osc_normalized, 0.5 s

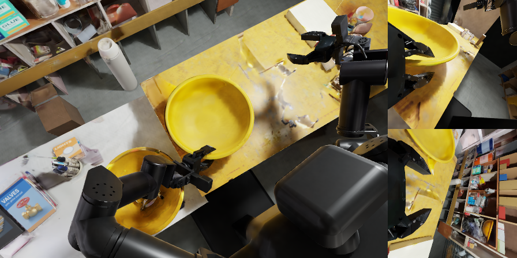R 481 -452 363, 76 30 -58, 37 -93 2, 103. L 284 36 199, 4 -77 -63, -61 48 -63, 50. Camera 199 179 1153, 22 -14 -97, -51 -86 0

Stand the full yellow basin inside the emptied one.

[0.000, 0.000, 0.000, 0.000, 0.000, 0.000, -1.00, -0.032, 0.481, 0.321, 0.025, -0.017, 0.037, 0.02]
